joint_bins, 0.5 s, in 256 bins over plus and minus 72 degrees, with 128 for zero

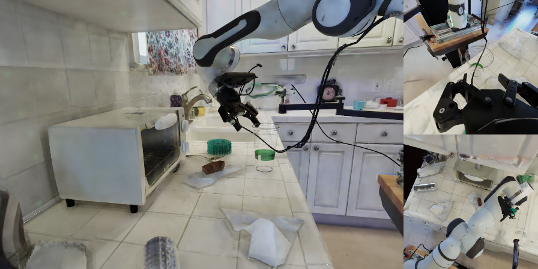R joints -23 59 -5 -53 12 64 7, 525 -204 132, -61 43 -66, 57 82 1, 88. Camera 420 588 301, 32 -92 -23, -95 -32 -3

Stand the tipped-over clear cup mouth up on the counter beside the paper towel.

128 127 129 127 128 129 128 255
